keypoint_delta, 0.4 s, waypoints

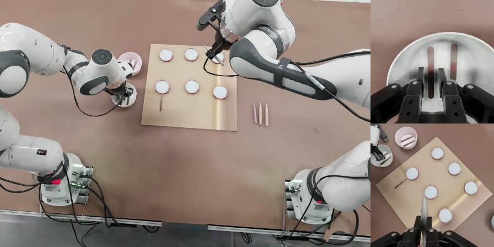R 104 825 533, -22 96 19, 67 1 74, 9. L -294 1190 527, -1 100 0, 99 1 -14, 20. Camera 1206, 1 95 32, 100 -1 0

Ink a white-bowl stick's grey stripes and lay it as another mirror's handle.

R500500500506500507493500493 L500502499489500502511500499
